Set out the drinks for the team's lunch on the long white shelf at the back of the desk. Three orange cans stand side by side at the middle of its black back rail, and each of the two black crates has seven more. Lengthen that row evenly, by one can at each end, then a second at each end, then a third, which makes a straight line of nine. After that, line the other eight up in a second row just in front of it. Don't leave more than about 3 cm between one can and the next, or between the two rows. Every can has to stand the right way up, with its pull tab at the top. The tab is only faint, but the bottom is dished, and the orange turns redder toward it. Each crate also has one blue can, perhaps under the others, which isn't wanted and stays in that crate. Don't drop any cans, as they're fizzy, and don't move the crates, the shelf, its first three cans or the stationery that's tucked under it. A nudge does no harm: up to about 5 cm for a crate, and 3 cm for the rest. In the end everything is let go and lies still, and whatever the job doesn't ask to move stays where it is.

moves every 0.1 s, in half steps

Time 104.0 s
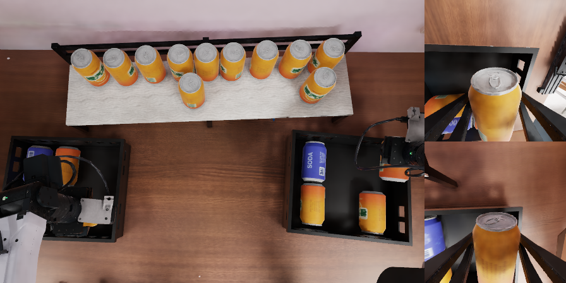C579 R619684278516596521598487485066 L416686240499599486501486401066

R432484518518494506490 L499498546510486477490
R423488522520494507490 L510504553513484472490
R421488523525496508490 L516502568519480468490
R432492516518498508490 L515500564519480470490
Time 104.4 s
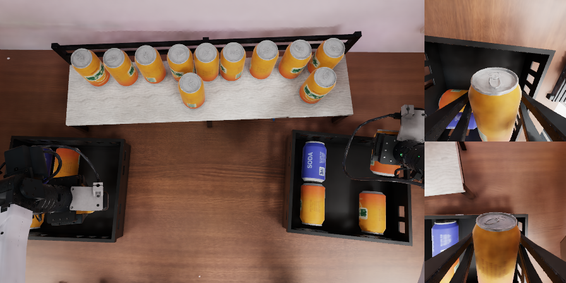C579 R609676282516591537598488487066 L415683250510599497508496400066

R422484518523496509490 L522498571521478468490
R420482525529496507490 L532496574522478463490
R426492519523496509490 L531498571520480466490
R422492518523496509490 L541492570522478463490
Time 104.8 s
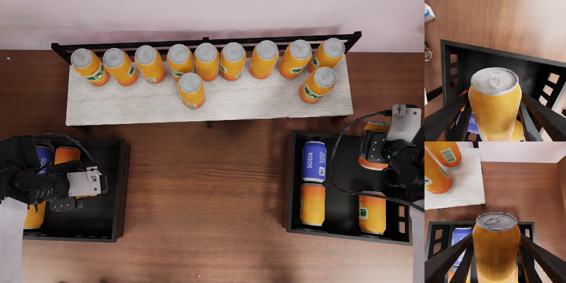C579 R600669286515584553599489488066 L417681260520597510516506401066

R423492520527496508490 L550488574521478460490
R426498517523498509490 L550486572519480462490
R425496515523498509490 L558482572519482460490
R428496519525498508490 L568478571520484458490
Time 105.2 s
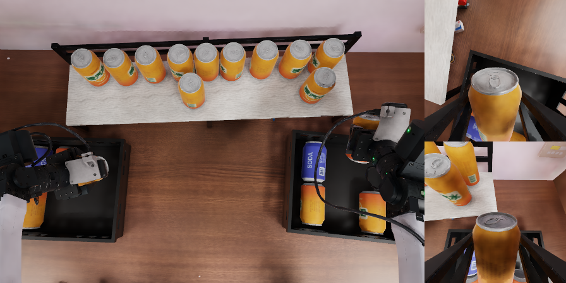C579 R591664290514573567599491489066 L421678270529593523527515405066

R432498516522498507490 L572474572520486458490
R430496516524500506490 L573468574521486453490
R430492518528502505490 L571462575520484451490
R439498514522502505490 L562466564518486456490
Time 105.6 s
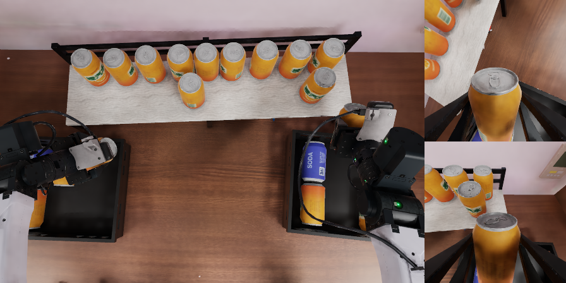C579 R580658294511560579599493491066 L428673281539584538537524410066

R435496513524502504490 L568464563517486452490
R432492518530502505490 L573462566518486448490
R443500513522502505490 L566472547511490454490
R445502510522502505490 L569476536508490450490
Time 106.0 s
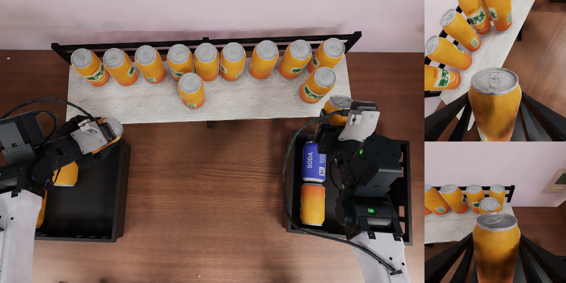C579 R571654297509547588600495492066 L433666291545572552547530417066

R443498513526504506490 L570476538510490450490
R449500509522502505490 L565478529507492455490
R443512513520502505490 L572474523506494451490
R443520521524502504490 L572466529512494449490
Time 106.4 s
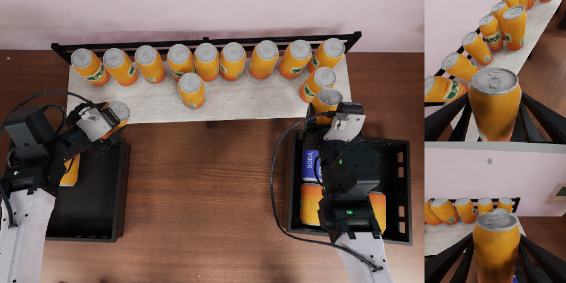C579 R562648300508529595600497493066 L440661301551556565560532426066

R453528518517502504490 L563470519509496456490
R450546523516502504490 L565482518504494453490
R448558530517502504490 L565488529508490450490
R442560540523500502490 L571490535511488446490
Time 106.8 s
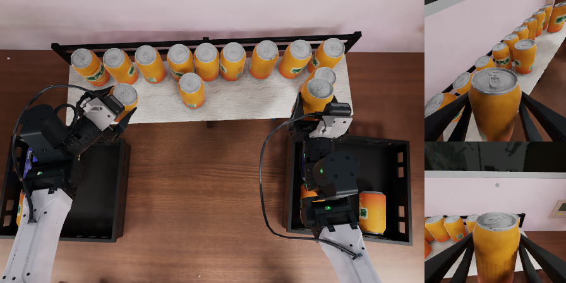C579 R555642304507510599600499493066 L447654308554538575568531434066

R443564544523500502490 L571508533504486443490
R455566549521500501490 L565534529498484443490
R465564555520500499490 L558548526494484444490
R473570555516500498490 L553554519493484448490
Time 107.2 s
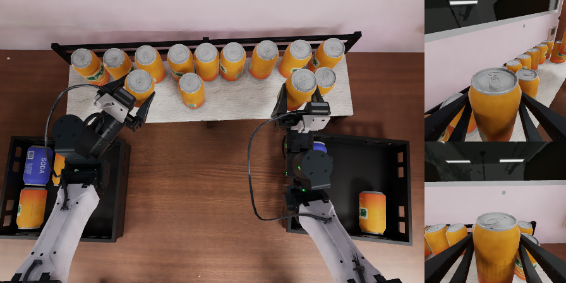C579 R548646312505489599600501495066 L459649315556509582580520443066

R477566555516500498490 L549550514495482450490
R483570546508498498490 L534562512492484461490
R489574538 L522572513488486470490
R492568527 L507570513486488479490
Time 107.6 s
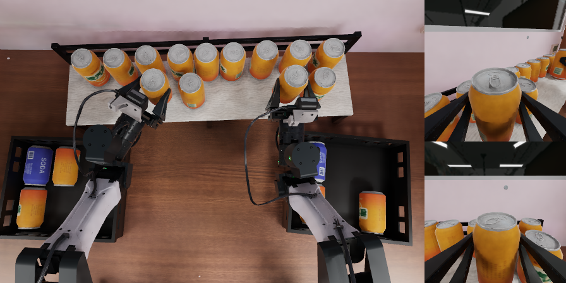C579 R547654318505485599600501495066 L466652317552498585585508448066

R493560520499500498490 L500566508488492487490
R492552517 L501558504494494491490
R493548514 L502554501495498495490
R495546512498498501490 L506554498493500498490
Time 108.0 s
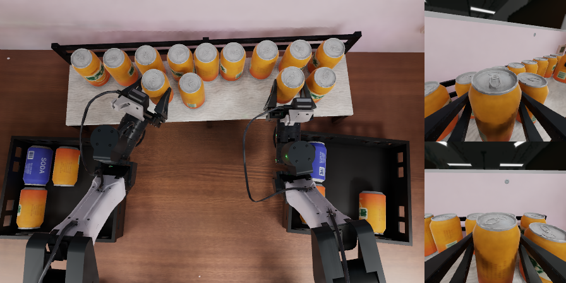C579 R547660319505485599600500495066 L465659320548499588588502452066

R497544511 L508550498495500497490
R499540511498500501490 L505542497
R499542511 L505540495
R500544508498500501490 L503540495496502499490
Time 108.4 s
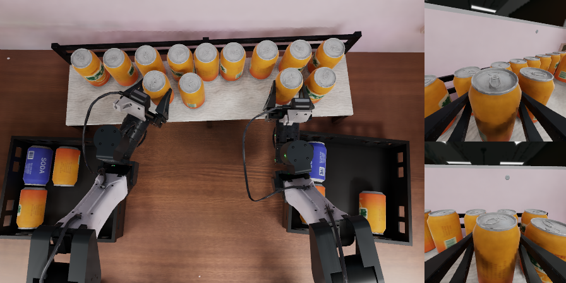C579 R547663320505486599600499495066 L464662321547499588588501453066

R502540508 L502536493
R502534506 L502532493
R500530506 L502528493
R498528507 L502528493
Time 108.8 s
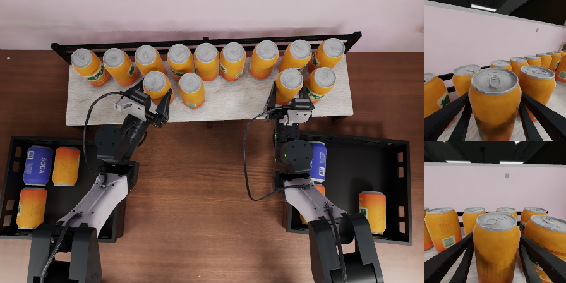C579 R547664320506487599600499494066 L464663321547499588588501453066

R497530505 L502528493
R497530505 L502528493
R497528505 L504526493
R497516503 L502518493
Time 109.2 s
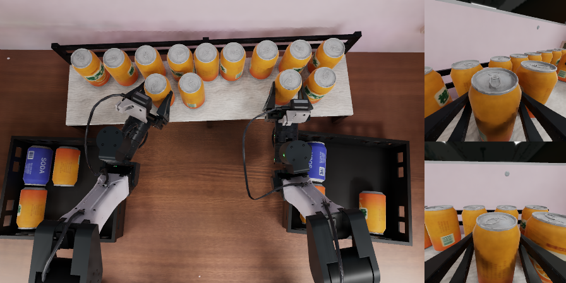C579 R547666321506486599600499494066 L464666320547500588588501453066

R499512502 L503504495
R498512501 L501504498
R498512501 L501504498
R498512501 L501504498
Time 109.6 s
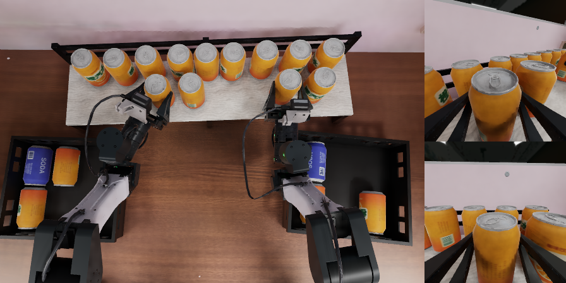C579 R547666321506485599600500494066 L464666320547500588588500453066

R498512501 L501504498
R498512499
R499512498
R499510498
R499510498
R499510498
R499510498
R498510499
R499510498
R499510498
R499510498
R499510498
R499508498
R499508498
R499508498496500501514 L502502499498500499514
R499508498496500501509 L502502499498500499509
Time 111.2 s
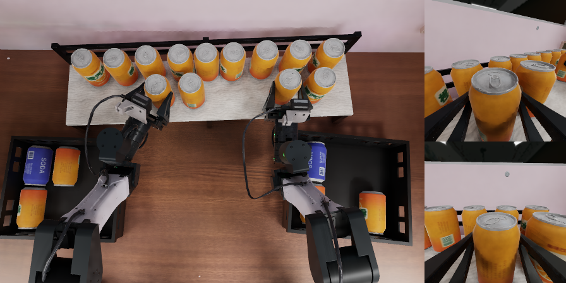C579 R547666321505485599600500494071 L464666320547500588588500453071

R499508498496500501507 L500502500498500501508
R499506498
R502500499
R502498499
